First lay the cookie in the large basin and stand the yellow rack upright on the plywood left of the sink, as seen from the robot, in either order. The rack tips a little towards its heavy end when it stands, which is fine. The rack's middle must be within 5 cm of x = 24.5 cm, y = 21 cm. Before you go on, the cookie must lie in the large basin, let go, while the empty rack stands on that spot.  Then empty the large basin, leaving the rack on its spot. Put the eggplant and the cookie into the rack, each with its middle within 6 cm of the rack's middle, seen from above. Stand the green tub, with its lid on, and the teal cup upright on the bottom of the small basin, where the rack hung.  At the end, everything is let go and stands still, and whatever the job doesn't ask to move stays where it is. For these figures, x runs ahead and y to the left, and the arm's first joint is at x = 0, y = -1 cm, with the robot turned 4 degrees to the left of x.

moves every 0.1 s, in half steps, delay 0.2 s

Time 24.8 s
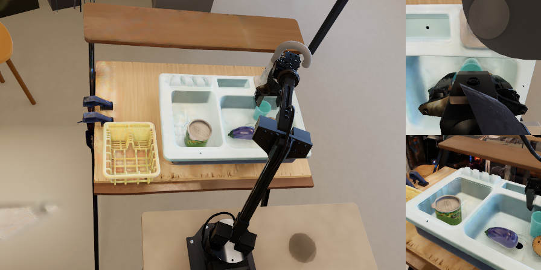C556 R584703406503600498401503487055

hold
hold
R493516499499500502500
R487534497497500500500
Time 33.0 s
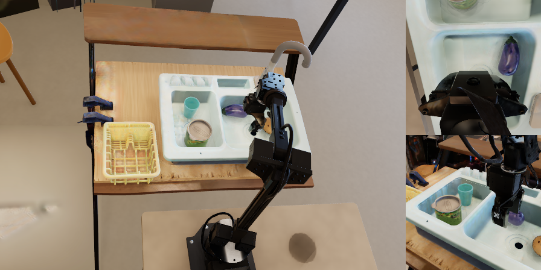C556 R571702389502600501509501400050

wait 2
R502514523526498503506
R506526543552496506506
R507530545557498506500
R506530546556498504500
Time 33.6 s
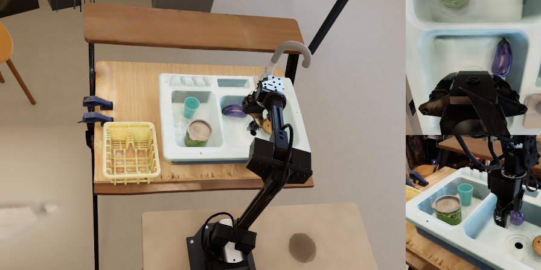C556 R570705393499599514512514402054

R503528544532498503500
R502532538507500501500
R498534527
R494528516
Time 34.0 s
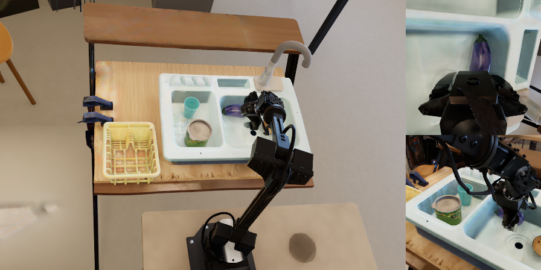C556 R571711402496590543513544411055

R495514509
R496502505
R496496505
R496498502
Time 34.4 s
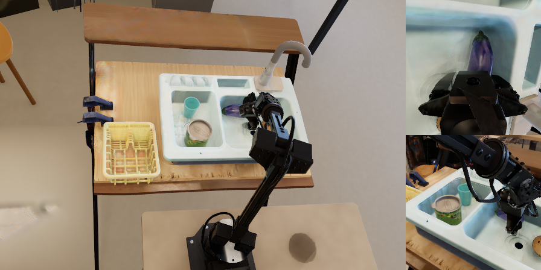C556 R572716404496590543512543410055

R498498496
R500496487
R501496483
R504498480
R504494480
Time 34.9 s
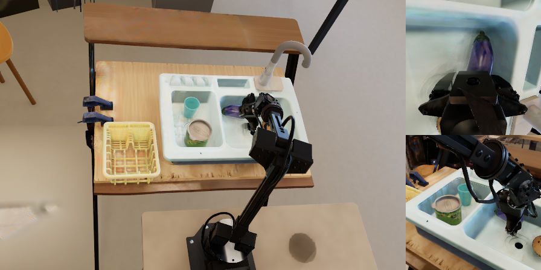C556 R571716404495590542513543411055

R507492482
R505494488
R505494497
R501496498
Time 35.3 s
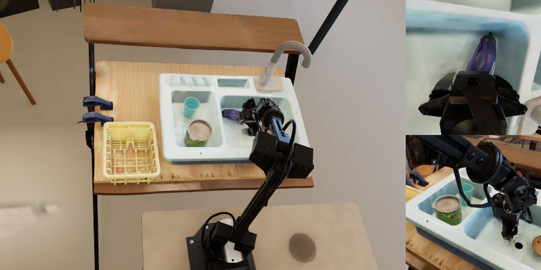C556 R572717400495591542514542410055

hold
hold
R502496501
R502496501
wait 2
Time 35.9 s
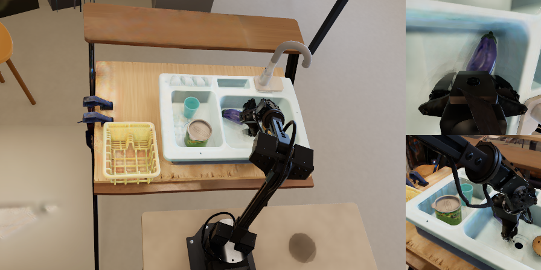C556 R572716400495590543513543411055

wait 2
R489502504493518499500
R479504506486536501500
R469508506482536500500
R461506512480536499500
R464510509479534501500
R467512509480532502500
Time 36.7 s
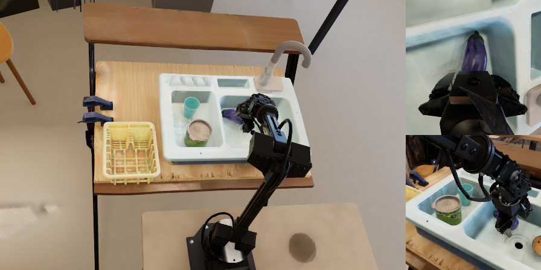C556 R570715401505593537485537408055

R481508505487516500500
R492508501494500498500
R498504499497498497460
R498504499497498497460
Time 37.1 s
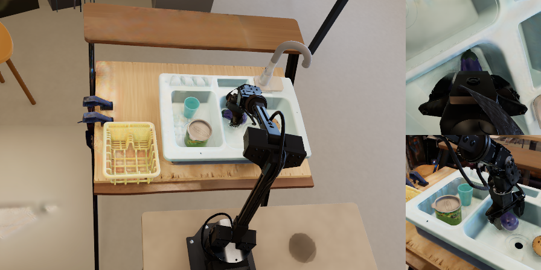C556 R565716402509596527468528410055

R498504499497498497475
R498504499497498497482
R498504499498500499482
R498504499498500499482
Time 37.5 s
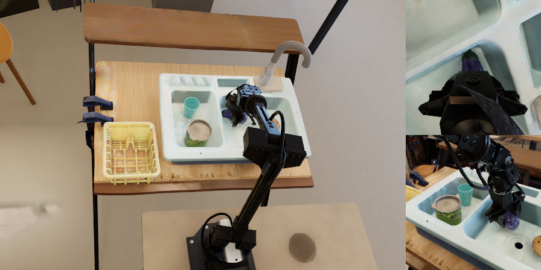C556 R566716402509596526468528409035

hold
hold
hold
hold
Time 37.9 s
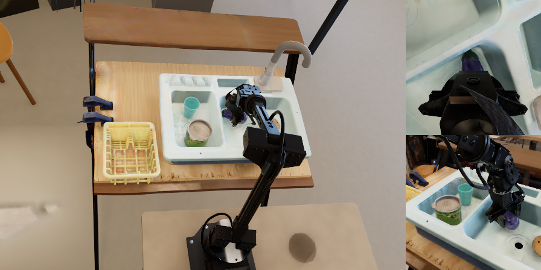C556 R566716402510596526469528409035

R502488501
R507474504503500500490
R506452502
R507428504
R500404500507500504490
R491390495507500504490
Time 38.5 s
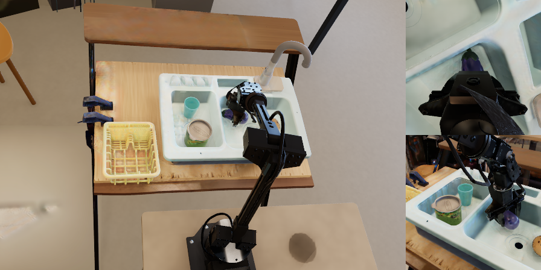C556 R566713401510597522468524408035

R451420475503494503490
R413454457500488503490
R385478445494480501490
R379490437492476501490
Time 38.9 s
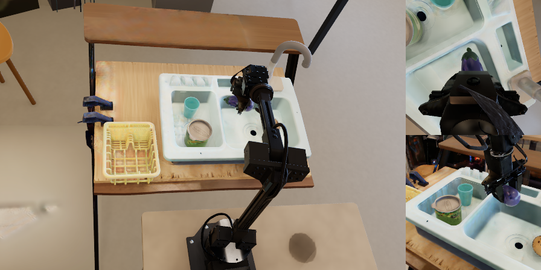C556 R561697399509597523470525408035

R379492437490474502490
R381494434490476502490
R383492435492476501490
R381494434490474502490
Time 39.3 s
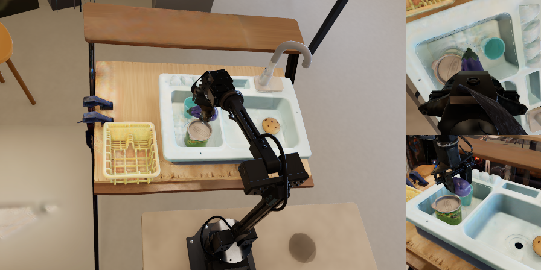C556 R536696387505599516482516403035

R380494435490474502490
R380498435487476503490
R389512440490478502490
R399524443490482502490
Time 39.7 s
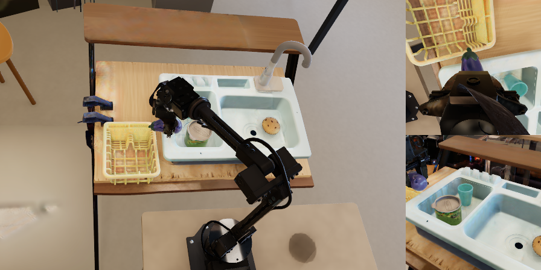C556 R514696374504600509498509400035

R439562461493490502490
R475600480
R495596491498500499490
R504580495
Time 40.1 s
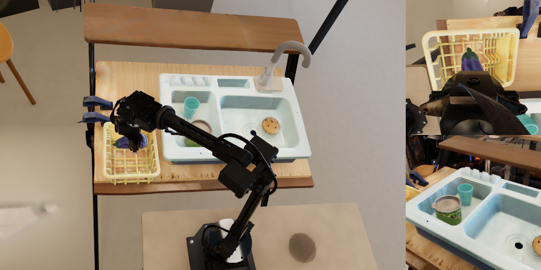C556 R497704365502600505509505400035

R503550503
R505532504
R503514505
R502502504
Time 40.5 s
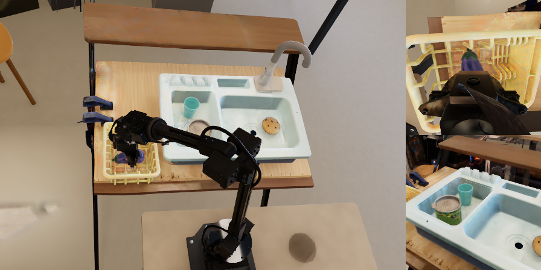C556 R497719364504600503509503400035

R499500504
R499498504
R502498504
hold
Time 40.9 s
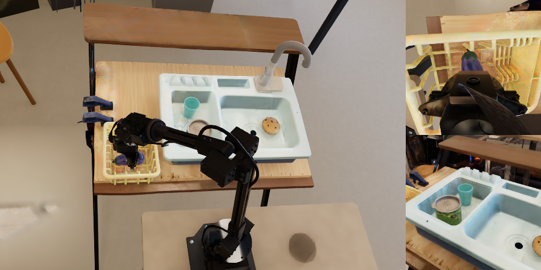C556 R497720364504600503509503400035

R502498504
hold
hold
hold
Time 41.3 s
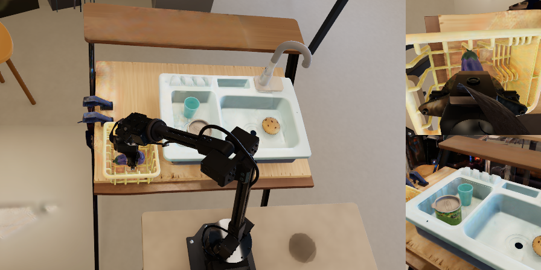C556 R497720364504600503508503400035

R499498502500500500514
R500498500500500500514
R500498500500500500511
hold
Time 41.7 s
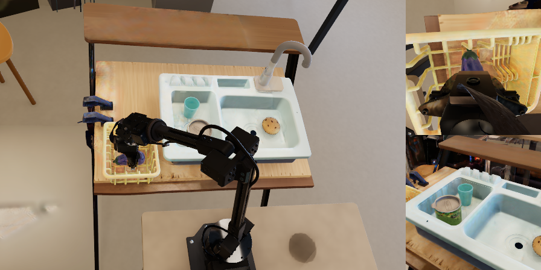C556 R497720364504600503508503400041

hold
hold
hold
R497474500
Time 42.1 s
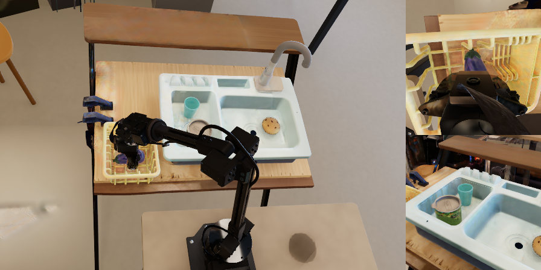C556 R497720364504600503508503400048

R497450500
R511416509500500503500
R526390519502500507500
R563412531502494507508
R594440540503488505508
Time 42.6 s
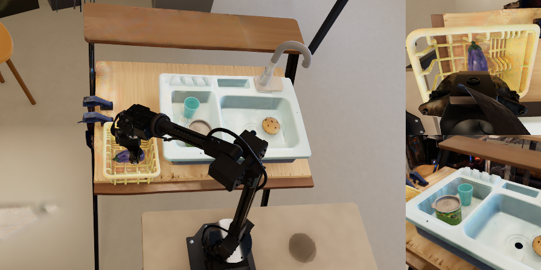C556 R499710365505600502508502400048

R618472545500486503500
R625492543499482502500
R625498543497484500500
R622498543499484502500
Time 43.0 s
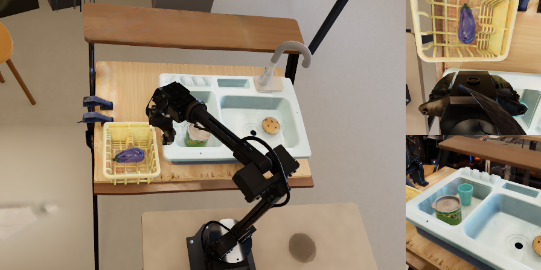C556 R517699373501600505522504403055

R625500543500484500500
R626500542500484500500
R624500542499484502500
R625500543499484502500
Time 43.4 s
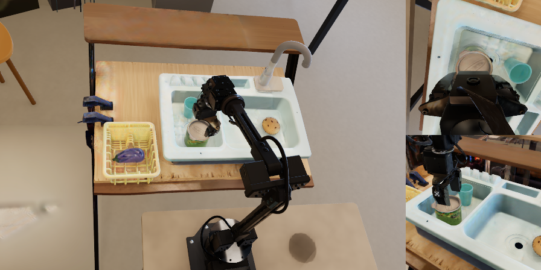C556 R542699382502600504540502408055

R626506542499484502500
R624506542497484503500
R623508539496482502500
R619512538496482502500
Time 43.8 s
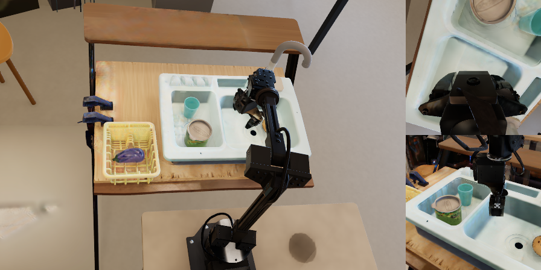C556 R567698391501600505555503417055

R591520528496488502500
R567526519496492502500
R532518508497494503500
R509508502
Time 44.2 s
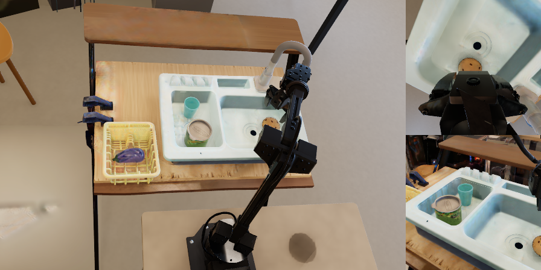C556 R588700398502600504565502424055

R497504500
hold
hold
hold
hold
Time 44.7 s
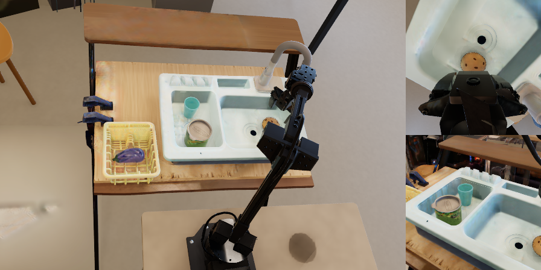C556 R591702398501600503566502425055

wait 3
R496518499
R494536498497500500500
R495558496
R497576497
R497564497
R498546496
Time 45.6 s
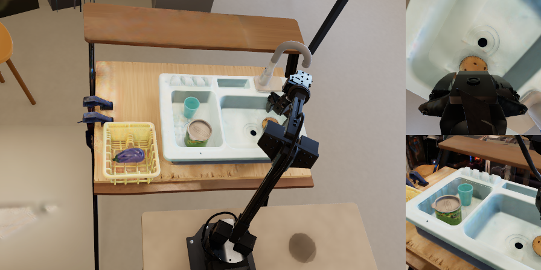C556 R590709398500600502567501425055

R498534499
R500528500
R500518500
R498508499
